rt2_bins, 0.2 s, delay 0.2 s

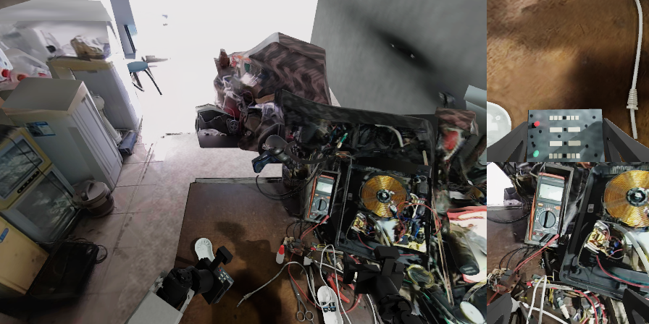R 439 -260 191, 92 -4 -40, -4 -100 1, 89. L 436 127 54, 39 -46 -80, -74 -67 2, 63. Base. Camera 156 62 827, 71 0 -70, 0 -100 0

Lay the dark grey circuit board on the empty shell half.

0 128 128 128 128 128 128 2 149 138 128 127 128 104 192 128 128 128
